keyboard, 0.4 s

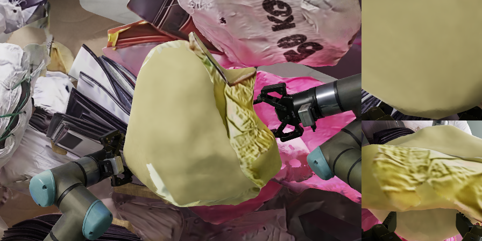R 188 981 82, -81 56 -19, -41 -30 86, 88. L -146 1085 -2, 55 79 28, 24 17 -96, 88. Camera 1240, -1 100 8, 100 1 0

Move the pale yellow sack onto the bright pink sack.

R> d23 f1 s3 i1 e2 L> d21 f1 w7 i1 e2
